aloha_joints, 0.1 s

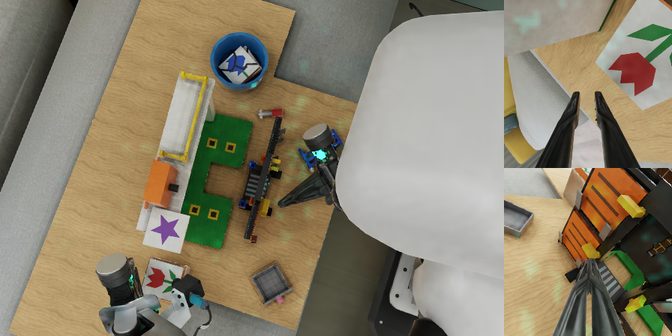R joints -17 -30 71 -5 -8 -23 6, 188 8 85, 68 69 -26, 71 -51 48, 0. L joints -72 41 -87 43 36 -13 -38, 366 182 107, 37 -50 -78, -46 64 -62, 16. Camera 202 130 955, 6 -17 -98, -94 -34 0
[-1.265, 0.709, -1.516, 0.744, 0.622, -0.235, -0.656, 0.38, -0.301, -0.517, 1.235, -0.089, -0.136, -0.397, 0.098, 0.00]

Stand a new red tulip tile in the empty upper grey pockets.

[-1.245, 0.691, -1.520, 0.774, 0.622, -0.216, -0.656, 0.41, -0.301, -0.517, 1.235, -0.089, -0.136, -0.397, 0.098, 0.00]
